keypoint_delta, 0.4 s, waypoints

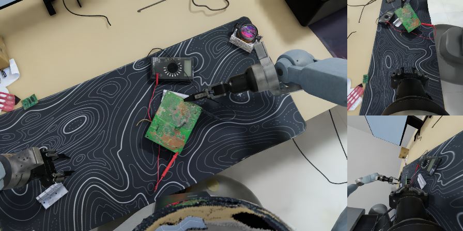R 35 945 250, -94 24 -23, 16 94 30, 2. L -278 969 75, 33 93 14, 38 0 -93, 37. Camera 1028, 0 98 21, 100 0 0

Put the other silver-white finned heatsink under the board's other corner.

R490498509501505502499497499 L464501459506498507490499510
